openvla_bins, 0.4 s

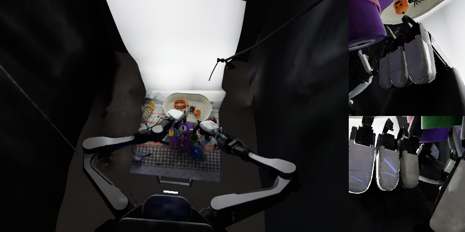R 117 125 1161, -86 39 33, 19 85 -49, 46, tips 35 107 72, 37 36 78, 22 74 7, 37 72 -7, 50 71 -23. L 46 71 1169, 61 53 58, 24 -83 50, 70, tips 21 -119 81, 21 -23 83, 19 -76 9, 34 -74 0, 49 -77 -18. Camera 1162, 1 -52 -86

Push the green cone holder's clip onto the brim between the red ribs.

131 125 129 129 130 128 187 128 131 128 128 126 128 128 128 128 128 128 128 128 128 128 129 129 128 128 127 128 68 128 128 128 128 128 128 128 128 128 128 128 128 128 128 128
